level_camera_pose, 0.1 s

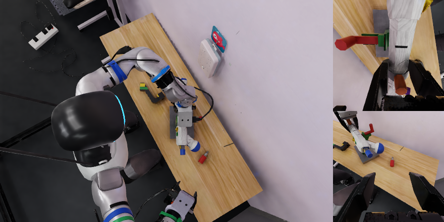R 69 856 -33, 44 56 70, 85 0 -53, 60. L 60 922 261, -3 100 -4, -100 -3 -4, 32. Camera 1067, 0 96 27, 100 0 0
R517714242544556570585500447060 L515731315497600496400497496032

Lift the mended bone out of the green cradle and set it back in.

L516731317498600499400498496000
